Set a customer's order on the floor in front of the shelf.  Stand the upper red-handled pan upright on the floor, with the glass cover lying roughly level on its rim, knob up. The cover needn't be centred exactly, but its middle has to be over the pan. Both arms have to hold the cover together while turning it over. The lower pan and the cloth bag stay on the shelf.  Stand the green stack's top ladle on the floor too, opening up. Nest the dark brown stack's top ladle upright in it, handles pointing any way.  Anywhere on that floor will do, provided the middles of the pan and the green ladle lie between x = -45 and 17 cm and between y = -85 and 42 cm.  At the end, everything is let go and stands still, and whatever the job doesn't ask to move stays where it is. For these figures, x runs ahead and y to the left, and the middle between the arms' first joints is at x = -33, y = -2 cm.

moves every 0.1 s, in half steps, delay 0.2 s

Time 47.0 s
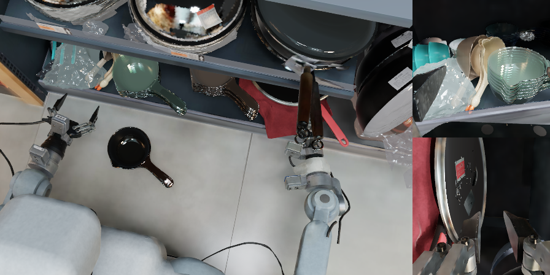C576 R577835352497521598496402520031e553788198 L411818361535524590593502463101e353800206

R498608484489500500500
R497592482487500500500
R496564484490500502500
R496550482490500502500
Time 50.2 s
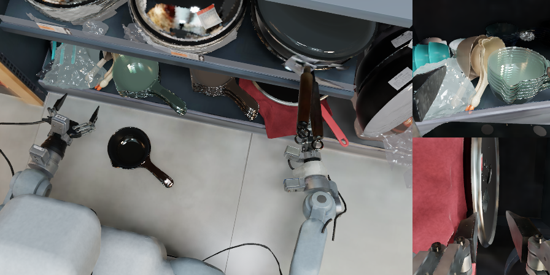C576 R578842354497517598496402517032e551792202 L411818361535524590593502463101e353800206

R494542483492500501500
R494542483491498499500
R496544482489498500500
R496542482489500500500
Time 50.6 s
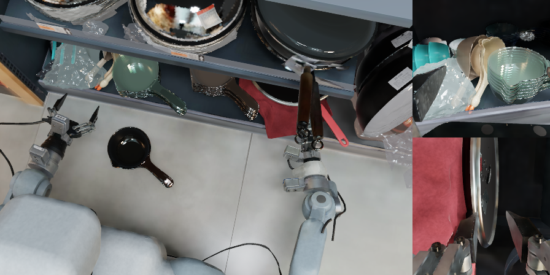C576 R578842354497517598497402517032e551792202 L411818361535524590593502463101e353800206

R494542483489500500500
R494542483489500500500
R494542485491500499500
R496542484491500499500
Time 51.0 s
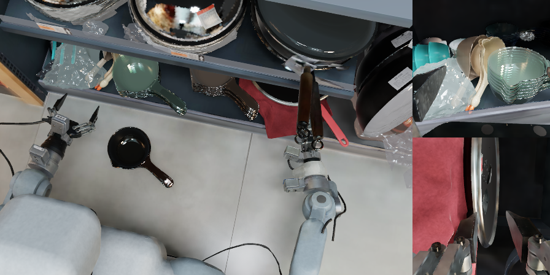C576 R578842354497518598496402518032e551792202 L411818361535524590593502463101e353800206

R496542482490500502500
R496544482490500502500
R494544483489498500500
R494542483491498499500
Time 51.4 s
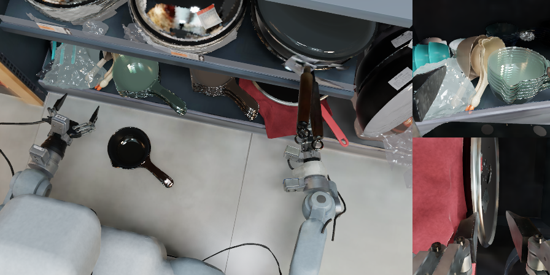C576 R578842354497517598497402517032e551792202 L411818361535524590593502463101e353800206

R496542484491500499500
R494544483489500500500
R494544483489500500500
R494542483489500500500
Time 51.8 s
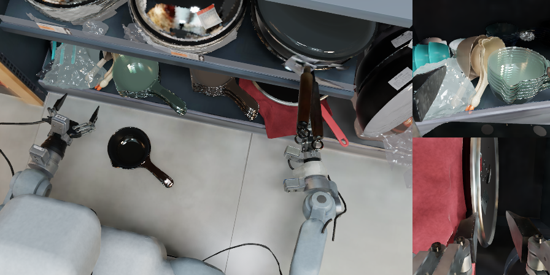C576 R578842354497517598496402517032e551792202 L411818361535524590593502463101e353800206

R494542483489500500500
R494542483492498501500
R496542484492498501500
R496544484489500500500
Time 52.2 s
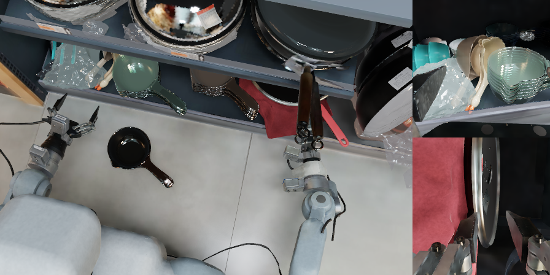C576 R578842354497517598497402517032e551792202 L411818361535524590593502463101e353800206

R494544483489500500500
R492542484489500500500
R494542483491500499500
R494542483491500499500
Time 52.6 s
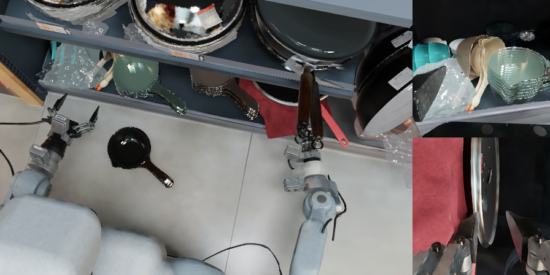C576 R578842354497518598497402518032e551792202 L411818361535524590593502463101e353800206

R496544482490500502500
R496544482490500502500
R494544483489498500500
R496544482489498500500
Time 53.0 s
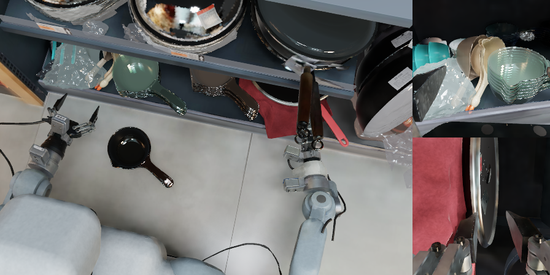C576 R578842354497517598497402517032e551792202 L411818361535524590593502463101e353800206

R496544482489500500500
R496544482491500499500
R494542483491500499500
R494544483489500500500
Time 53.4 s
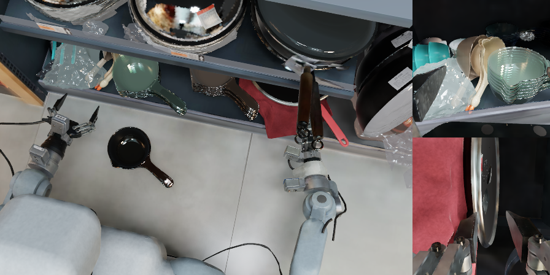C576 R578842354497517598496402517032e551792202 L411818361535524590593502463101e353800206

R494544483489500500500
R494542483490500502500
R494542483490500502500
R494542483491498499500
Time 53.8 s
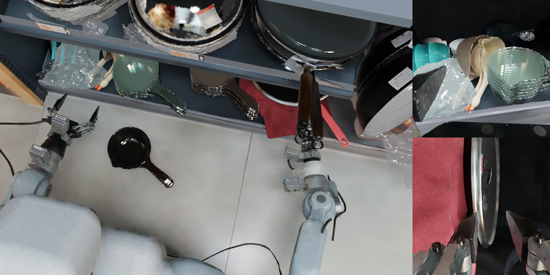C576 R578842354497518598497402517032e551792202 L411818361535524590593502463101e353800206

R494542483491498499500
R496544482489500500500
R494544483489500500500
R494542483489500500500
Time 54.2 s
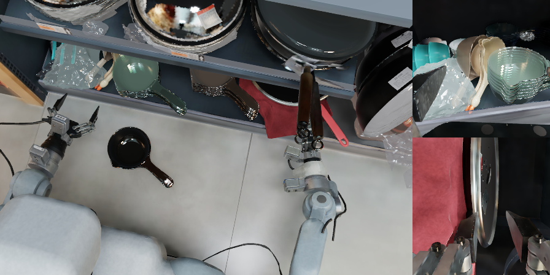C576 R578842354497517598496402517032e551792202 L411818361535524590593502463101e353800206

R494542483492500501500
R494542483492500501500
R496544482489500500500
R496544482489498500500
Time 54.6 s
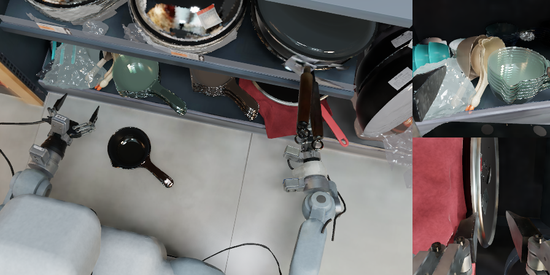C576 R578842354497517599497401517032e551792202 L411818361535524590593502463101e353800206

R496542484489498500500
R496542484491500499500
R492552484489500500500
R490560485485500501500
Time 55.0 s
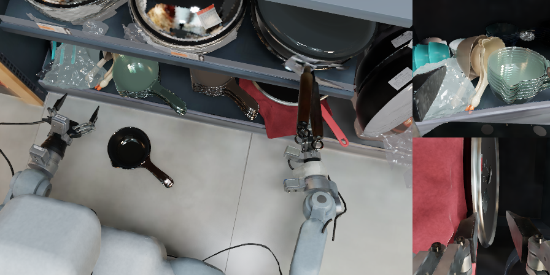C576 R578842354497517598496402517032e551792202 L411818361535524590593502463101e353800206

R490564485485498501500
R491558486487498500500
R490560485487498500500
R489560483487500500500
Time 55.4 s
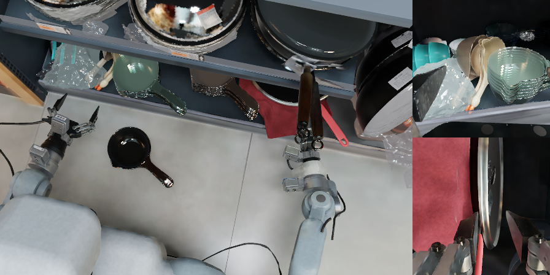C576 R578845354497519598497402519032e551793203 L411818361535524590593502463101e353800206

R489560483487500499500
R489558483487498499500
R494550483487498500500
R494546483489500500500
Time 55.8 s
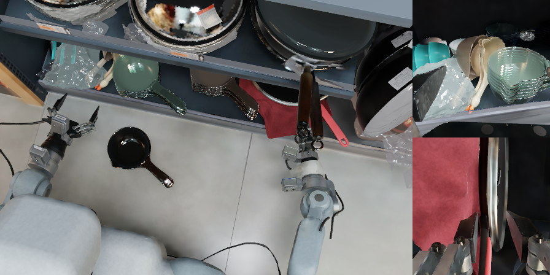C576 R577848355496521598496402521032e551793204 L411818361535524590593502463101e353800206

R494544483489500500500
R493542481490500502500
R491542482490498502500
R491542482491498499500
